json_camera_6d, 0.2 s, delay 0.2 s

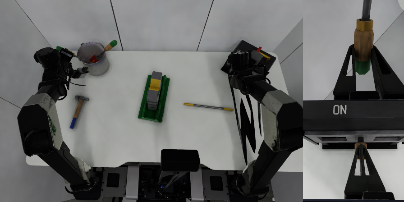R 406 -132 827, 49 -33 81, 78 57 -24, 0. L -372 -208 798, -18 -68 71, -62 63 46, 23. Camera 824, -2 -39 -92
{"right": {"position": [0.406, -0.132, 0.827], "rotation": [0.386, -0.751, -0.536, 0.784, 0.573, -0.239], "gripper": 0.000}, "left": {"position": [-0.372, -0.208, 0.798], "rotation": [0.761, 0.362, 0.538, -0.624, 0.635, 0.456], "gripper": 0.023}}

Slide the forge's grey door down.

{"right": {"position": [0.406, -0.129, 0.831], "rotation": [0.387, -0.761, -0.520, 0.785, 0.568, -0.248], "gripper": 0.000}, "left": {"position": [-0.369, -0.205, 0.805], "rotation": [0.765, 0.362, 0.532, -0.620, 0.639, 0.456], "gripper": 0.000}}
